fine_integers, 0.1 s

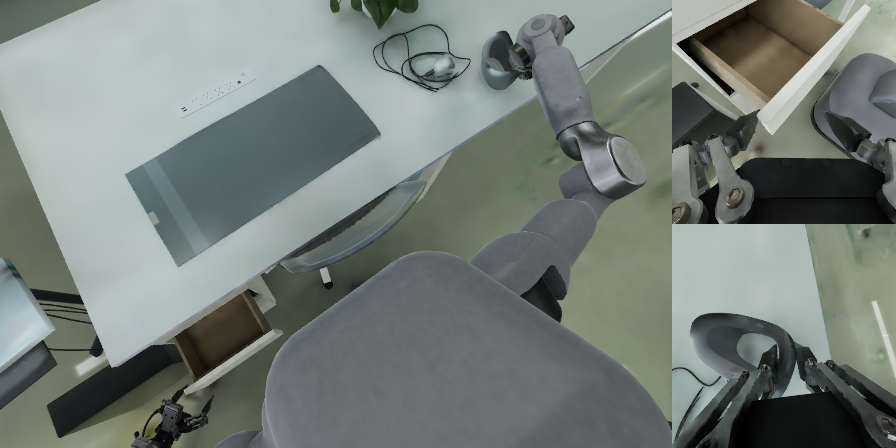R 415 -876 75, 18 -52 -83, -98 -5 -19, 26. L 188 458 -219, 38 -56 -74, -78 -62 7, 88. Camera 96 19 915, 26 -17 -95, -56 -83 0
41457,-87590,7514,19649,-19795,7610,2589,18832,45835,-21863,23749,-11123,8763,8820

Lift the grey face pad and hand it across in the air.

41432,-87710,8142,19631,-19813,7656,0,17500,45898,-21831,23810,-11207,8487,8820
